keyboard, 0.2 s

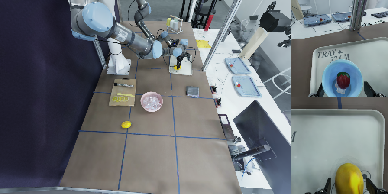R 361 983 1113, -1 100 0, -15 0 -99, 80. L 398 969 1312, 64 71 -29, -41 -1 -91, 88. Camera 1019, -1 82 57, 100 1 0

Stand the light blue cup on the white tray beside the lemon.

R> r10 x1 L> a4 r8 w2 x1
